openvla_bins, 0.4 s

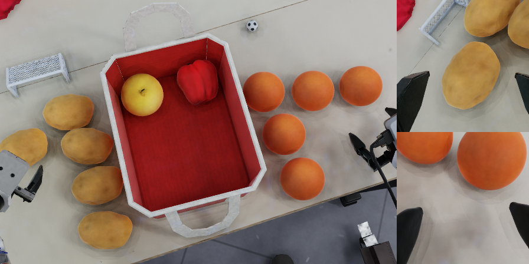R 323 -15 941, -43 -58 69, 84 -53 8, 82. L -317 45 880, 14 -60 79, 80 54 27, 82. Camera 927, 0 -31 -95

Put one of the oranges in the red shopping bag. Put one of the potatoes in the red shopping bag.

133 115 118 119 137 134 255 134 119 123 71 76 176 255
